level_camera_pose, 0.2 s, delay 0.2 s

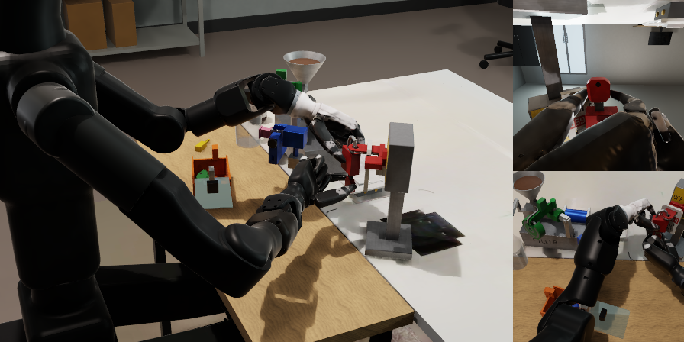R 190 661 1156, 96 -2 29, -29 -1 96, 28, tips 15 87 170, 14 131 189, 6 91 124, -9 97 116, -31 110 118. L 188 611 1163, 26 62 -74, 94 2 34, 19, tips -11 98 162, -12 143 169, -3 111 116, 11 112 111, 34 113 109. Camera 768, 0 48 88, 100 0 0
R548665539596498529471499596028t500500500i500500500m500500500r500500500l500500500 L547653541526562426594502534019t500500500i500500500m500500500r500500500l500500500

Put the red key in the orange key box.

R548672538596501528472501596000 L547652541525562426594502533000
